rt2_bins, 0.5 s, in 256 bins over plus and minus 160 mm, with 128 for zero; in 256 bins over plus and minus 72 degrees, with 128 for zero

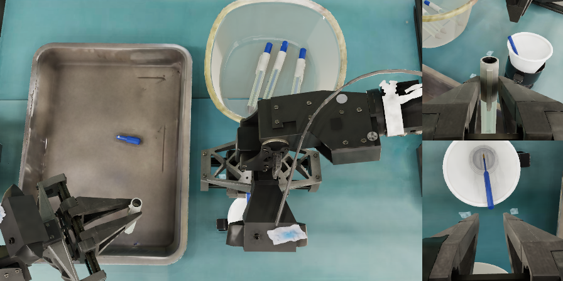R -54 -63 152, -18 2 -98, 0 100 2, 21. L -86 106 176, 41 -85 -34, -88 -46 11, 14. Camera -157 -4 812, 26 0 -97, 1 -100 0

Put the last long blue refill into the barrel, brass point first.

0 128 128 122 126 134 144 172 128 128 128 128 128 128 255
